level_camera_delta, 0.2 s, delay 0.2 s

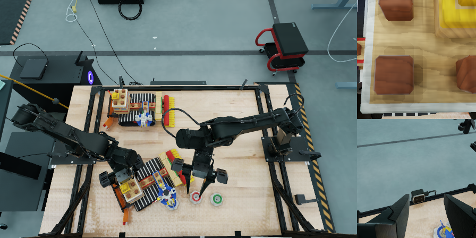R 55 721 86, -21 51 -84, -97 1 25, 35. L -204 912 153, 25 86 -44, -87 0 -49, 63. Camera 1016, 0 90 43, 100 0 0

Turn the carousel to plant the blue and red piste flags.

R530478487504507491501 L514501518501502500459
